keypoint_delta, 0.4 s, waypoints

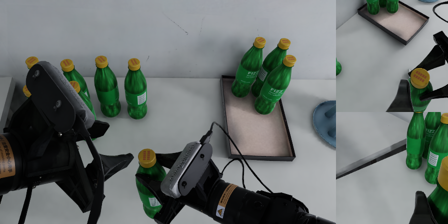R -8 461 193, -79 37 49, 53 2 85, 37. L -59 336 172, 62 63 47, 61 -1 -79, 52. Camera 721, 4 83 56, 100 -5 0

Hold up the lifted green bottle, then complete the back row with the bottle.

R498471500512467537472465474 L499503498502502494497501502
